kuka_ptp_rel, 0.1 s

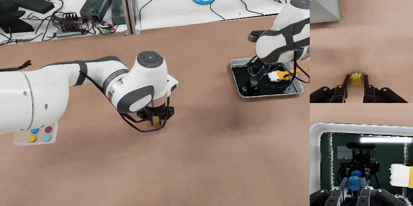R joints 1 29 1 -118 4 149 -1, 597 -501 33, 2 3 -100, 2 -100 -3, 28. L joints -43 55 -14 -75 15 128 -55, 451 -58 19, 0 -1 -100, -9 -100 1, 28. Camera 57 -42 799, 52 -2 -85, -11 -99 -4

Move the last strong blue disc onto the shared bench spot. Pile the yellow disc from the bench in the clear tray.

R: PTP_REL {A1 1.58, A2 -1.25, A3 0.35, A4 -0.92, A5 -0.28, A6 -0.27, A7 2.06}
R: GRIP(28.3)
L: PTP_REL {A1 1.63, A2 -3.88, A3 -0.33, A4 -4.64, A5 -0.47, A6 0.86, A7 0.84}
L: GRIP(8.3)
